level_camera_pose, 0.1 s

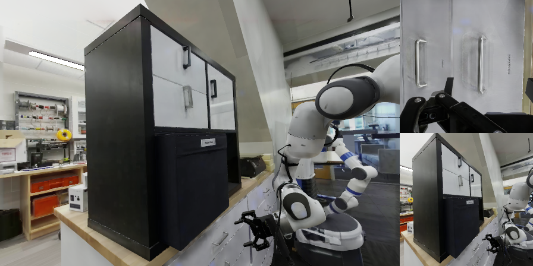R 154 428 736, -87 39 30, -32 -92 24, 87. Camera 342, 0 -4 100, 100 5 0
R538607434413539530468408524087

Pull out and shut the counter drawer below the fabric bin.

R539608433413539529467409525088
